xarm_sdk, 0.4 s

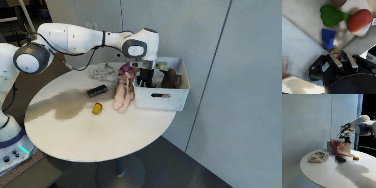R 602 -406 73, -11 0 -99, -21 -98 3, 47. Camera 65 -838 612, 60 51 -62, 65 -76 0
arm.set_servo_cartesian([602.1, -406.0, 72.5, 178.4, 6.3, -12.2])
arm.set_gripper_position(452)

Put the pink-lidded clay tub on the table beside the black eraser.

arm.set_servo_cartesian([590.7, -406.9, 59.6, 177.4, 12.3, -10.4])
arm.set_gripper_position(459)
